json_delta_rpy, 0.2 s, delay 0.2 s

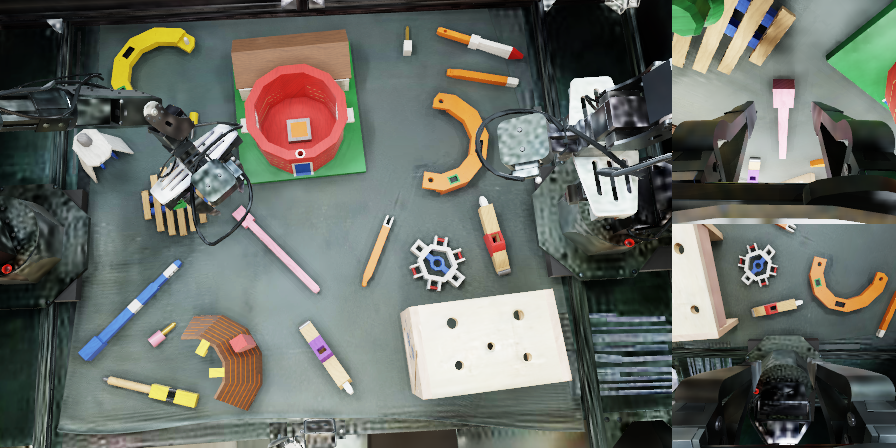R 1 -320 273, 0 0 -100, 100 0 0, 42. L 56 133 52, -36 -34 -87, 68 -73 0, 46. Camera -191 -26 901, 23 -2 -97, -5 -100 0

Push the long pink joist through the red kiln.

{"right": {"grip": 0.64}, "left": {"position": {"x": -2.8, "y": -3.1, "z": -6.5}, "grip": 0.74}}
